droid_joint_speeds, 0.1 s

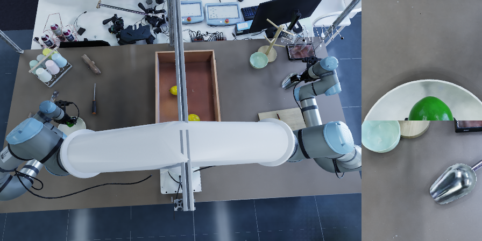R joints 91 -95 100 -80 137 11, 490 -787 241, 17 5 -99, -3 -100 -5, 88. L joints -60 -73 -92 -132 -129 -39, 366 729 51, 0 0 -100, -2 -100 0, 53. Camera -170 -5 1633, 31 -1 -95, -6 -100 0

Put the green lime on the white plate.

[0.00, 0.00, 0.00, 0.00, 0.00, 0.00, 0.00, 0.05, -0.03, 0.09, -0.08, 0.02, -0.05, 0.78]
